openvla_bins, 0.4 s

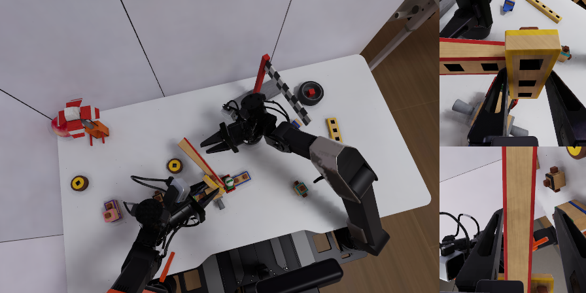R -39 4 716, -91 36 20, 35 41 84, 43. L -19 107 647, 76 -48 44, 65 56 -52, 31. Camera 823, 0 -28 -96

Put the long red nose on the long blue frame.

127 129 128 128 128 128 122 128 128 128 128 128 128 0
